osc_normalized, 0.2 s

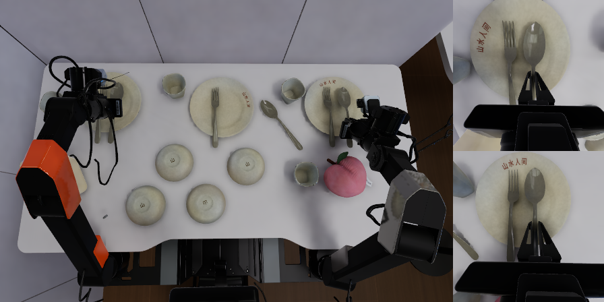R 443 -395 45, 65 1 -76, 2 -100 0, 10. L 470 328 44, 39 0 -92, 1 -100 1, 8. Camera 152 -2 850, 23 -2 -97, 1 -100 2

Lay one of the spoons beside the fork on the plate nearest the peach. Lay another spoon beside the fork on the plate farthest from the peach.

[0.005, 0.002, -0.035, 0.000, 0.000, 0.000, 1.00, 0.005, 0.000, -0.037, 0.000, 0.000, 0.000, 1.00]
